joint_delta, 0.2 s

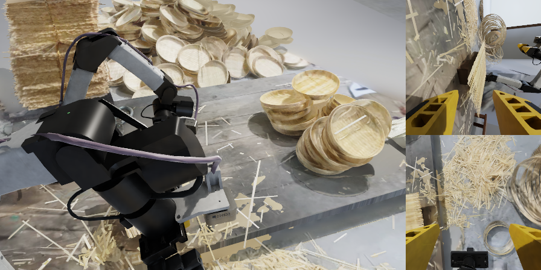R joints -13 77 98 -84 -7 -10, 273 -352 303, 47 2 -88, -1 -100 -3, 94. L joints 2 116 69 -59 74 20, 322 164 102, -3 -96 -27, -8 -27 96, 47. Camera 210 -687 738, 20 80 -57, 97 -24 0

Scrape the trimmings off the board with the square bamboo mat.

L440497412728551298499
